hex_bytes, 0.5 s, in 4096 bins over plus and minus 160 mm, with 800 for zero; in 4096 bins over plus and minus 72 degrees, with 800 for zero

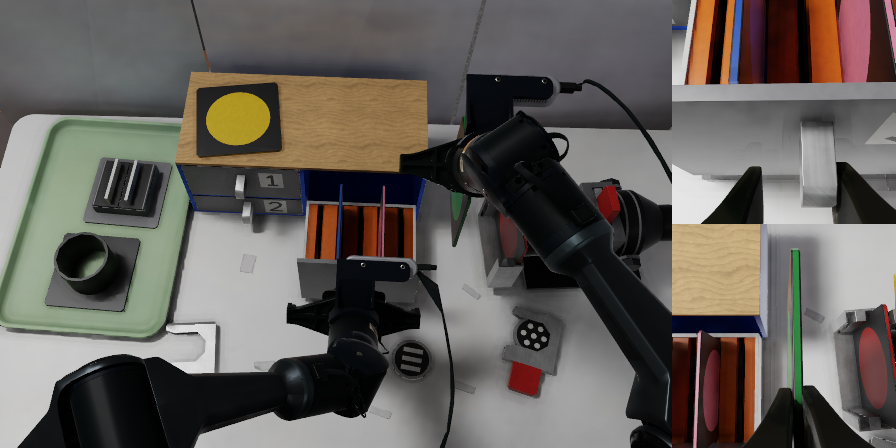R 151 667 405, 2 87 49, 100 0 -4, 4. L 23 849 320, 3 72 70, 100 0 -5, 29. Camera 956, 0 90 45, 100 0 0

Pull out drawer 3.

77D62C83E80682D802FFF7FE80C6E1800800800B1B
